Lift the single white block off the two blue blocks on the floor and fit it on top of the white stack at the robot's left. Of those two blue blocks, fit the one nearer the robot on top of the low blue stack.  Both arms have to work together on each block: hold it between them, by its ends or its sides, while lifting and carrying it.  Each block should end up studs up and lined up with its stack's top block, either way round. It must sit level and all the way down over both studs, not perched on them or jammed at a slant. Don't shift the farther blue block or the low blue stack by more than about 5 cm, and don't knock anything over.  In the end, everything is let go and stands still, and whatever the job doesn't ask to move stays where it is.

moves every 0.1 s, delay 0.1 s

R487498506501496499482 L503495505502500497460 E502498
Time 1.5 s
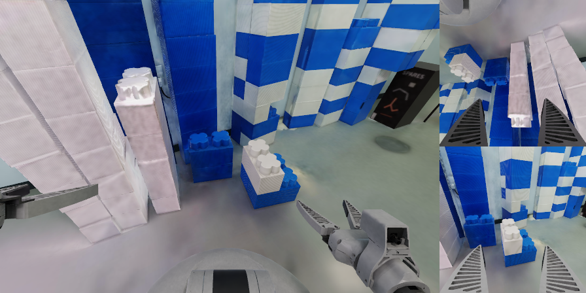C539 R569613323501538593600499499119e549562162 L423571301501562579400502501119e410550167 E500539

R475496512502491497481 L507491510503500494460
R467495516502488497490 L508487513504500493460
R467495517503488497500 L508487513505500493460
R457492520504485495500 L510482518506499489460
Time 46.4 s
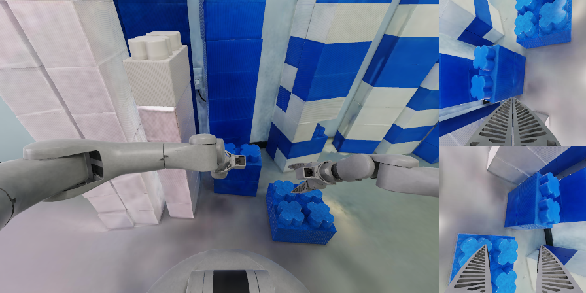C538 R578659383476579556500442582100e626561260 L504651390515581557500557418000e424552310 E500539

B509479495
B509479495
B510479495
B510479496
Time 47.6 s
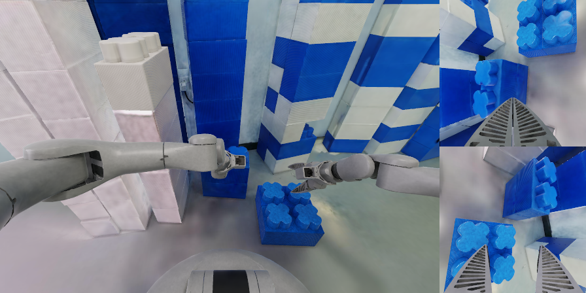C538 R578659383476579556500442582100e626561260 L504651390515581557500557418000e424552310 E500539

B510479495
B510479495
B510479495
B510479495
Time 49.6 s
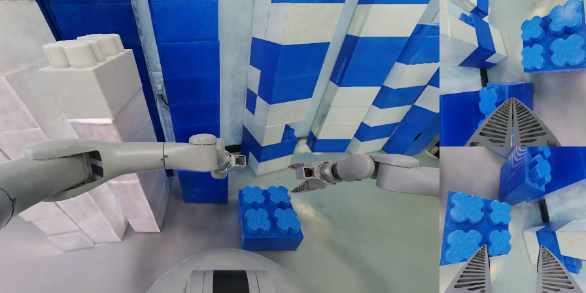C538 R578659383476579556500442582100e626561260 L504651390515581557500557418000e424552310 E500539

B510479496
B510480496
B510480495
B510480495
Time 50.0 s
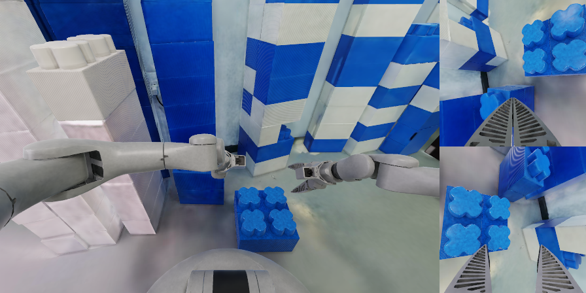C538 R578659383476579556500442582100e626561260 L504651390515581557500557418000e424552310 E500539

B510479495
B510479495
B510479496
B510479496
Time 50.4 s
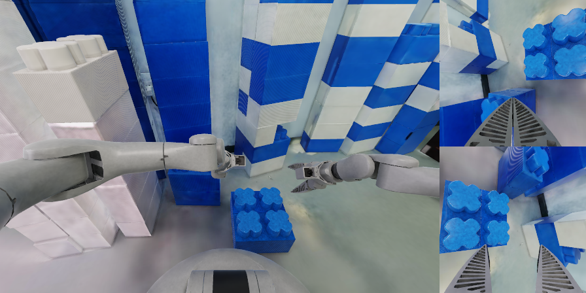C538 R578659383476579556500442582100e626561260 L504651390515581557500557418000e424552310 E500539

B510479495
B510479495
B510479495
B510479495
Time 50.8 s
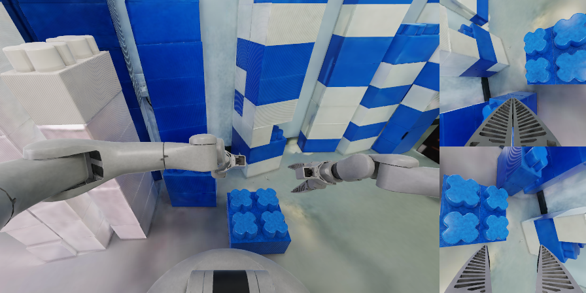C538 R578659383476579556500442582100e626561260 L504651390515581557500557418000e424552310 E500539

B510479496
B510480496
B510480495
B510480495
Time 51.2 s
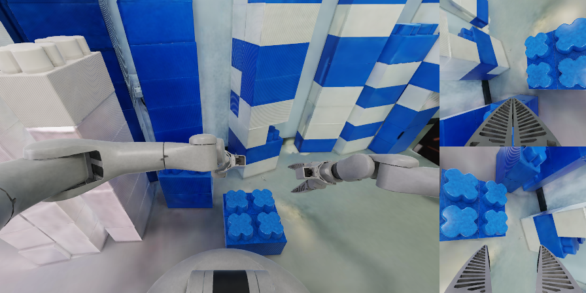C538 R578659383476579556500442582100e626561260 L504651390515581557500557418000e424552310 E500539

B510480495
B510479495
B510479496
B510479496
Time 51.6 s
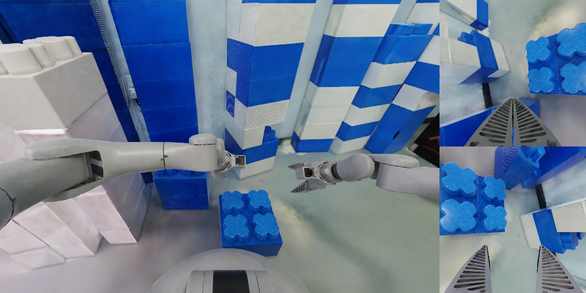C538 R578659383476579556500442582100e626561260 L504651390515581557500557418000e424552310 E500539

B510479496
B510479495
B510479495
B508484497
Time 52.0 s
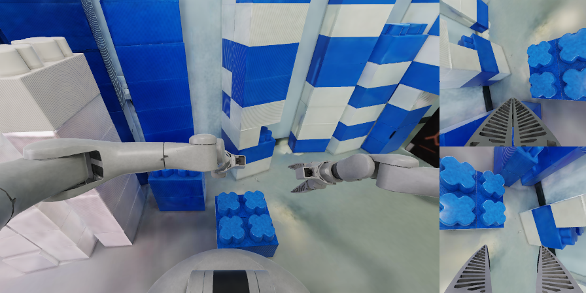C538 R578659383476579556500442582100e626561260 L504651390515581557500557418000e423552310 E500539

B506488498
B504493499
hold
hold
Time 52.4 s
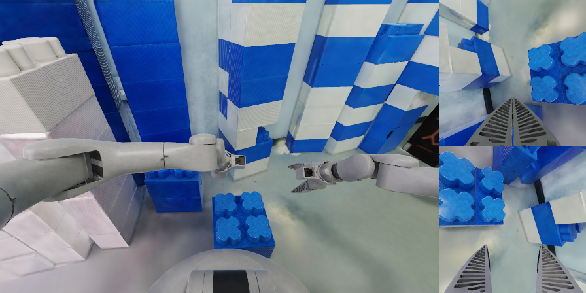C538 R578659383476579556500442582100e626561260 L504651390515581557500557418000e424551310 E500539

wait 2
Le502487504
Le505473509
L501493507e508464511
L502488511503500499500e511462510
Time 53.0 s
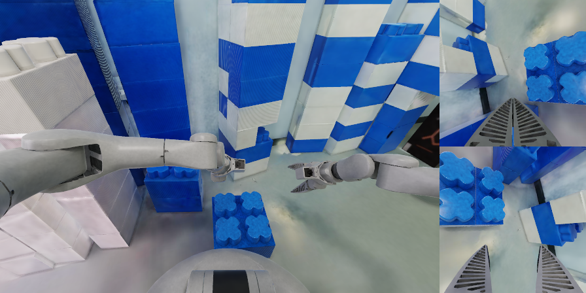C538 R578659383476579556500442582100e626561260 L503655387515582555500556417000e425546312 E500539

L502488510e513462509
L503488511e516463507
L504488511e516469505
L505488510
